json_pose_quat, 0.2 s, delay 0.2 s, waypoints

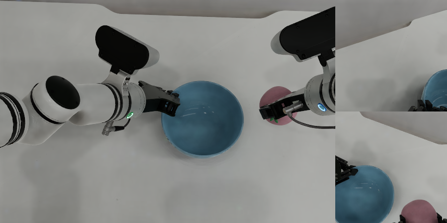R 425 -182 145, 32 18 -93, 48 -88 0, 49. L 468 4 68, 43 -46 -78, -57 -80 16, 4. Camera 96 -2 838, 41 1 -91, 3 -100 0
{"right": {"position": [0.425, -0.182, 0.145], "rotation": [0.049, -0.951, -0.243, -0.183], "gripper": 0.049}, "left": {"position": [0.468, 0.004, 0.068], "rotation": [0.172, 0.905, -0.260, 0.287], "gripper": 0.004}}

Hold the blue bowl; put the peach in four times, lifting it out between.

{"right": {"position": [0.423, -0.132, 0.145], "rotation": [0.048, -0.950, -0.249, -0.184], "gripper": 0.042}, "left": {"position": [0.469, 0.005, 0.069], "rotation": [0.174, 0.905, -0.262, 0.286], "gripper": 0.000}}
